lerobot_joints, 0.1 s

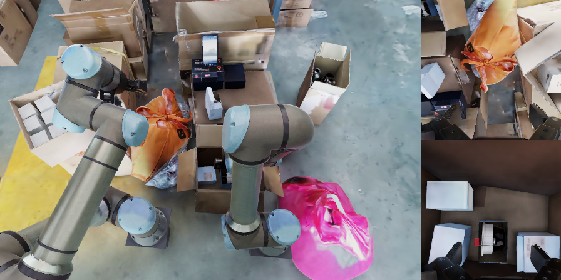R joints 97 -64 140 -159 -91 -1, 321 -76 206, -13 -2 -99, -15 99 0, 88. L joints 72 -127 113 -105 -82 -16, 374 307 732, 49 0 -87, 0 100 -1, 88. Camera -178 -3 1403, 49 2 -87, 7 -100 1
{"right_j1.pos": 97.5, "right_j2.pos": -63.9, "right_j3.pos": 140.3, "right_j4.pos": -159.4, "right_j5.pos": -90.7, "right_j6.pos": -0.5, "right_grip.pos": 100, "left_j1.pos": 71.5, "left_j2.pos": -127.3, "left_j3.pos": 112.9, "left_j4.pos": -104.5, "left_j5.pos": -81.7, "left_j6.pos": -15.8, "left_grip.pos": 100}

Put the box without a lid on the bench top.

{"right_j1.pos": 97.5, "right_j2.pos": -55.8, "right_j3.pos": 139.8, "right_j4.pos": -166.9, "right_j5.pos": -90.7, "right_j6.pos": -0.6, "right_grip.pos": 100, "left_j1.pos": 71.5, "left_j2.pos": -127.3, "left_j3.pos": 112.9, "left_j4.pos": -104.5, "left_j5.pos": -81.7, "left_j6.pos": -15.8, "left_grip.pos": 100}
